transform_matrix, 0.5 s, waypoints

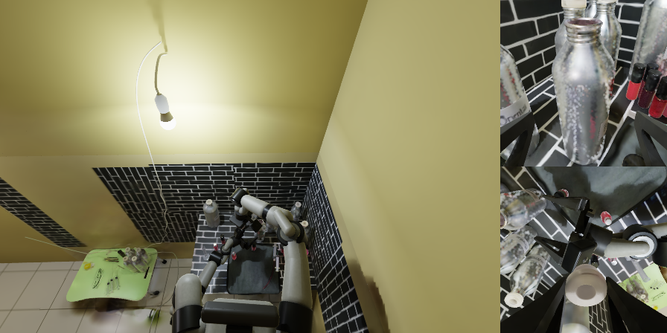R 426 36 321, -1 0 -100, -81 58 1, 33. L 487 -15 130, 57 -81 -15, -82 -57 0, 86. Camera -97 -24 1279, 70 3 -72, 5 -100 1
right matrix: -0.583 -0.813 -0.007 0.426 -0.813 0.583 0.004 0.036 0.001 0.008 -1.000 0.321; gripper: 0.033
left matrix: 0.090 -0.818 0.568 0.487 -0.123 -0.575 -0.809 -0.015 0.988 0.003 -0.153 0.130; gripper: 0.086

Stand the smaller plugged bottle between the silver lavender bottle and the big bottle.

right matrix: -0.587 -0.809 -0.008 0.427 -0.809 0.587 0.002 0.035 0.003 0.008 -1.000 0.321; gripper: 0.027
left matrix: 0.085 -0.822 0.564 0.517 -0.115 -0.570 -0.813 -0.058 0.990 0.005 -0.143 0.127; gripper: 0.084
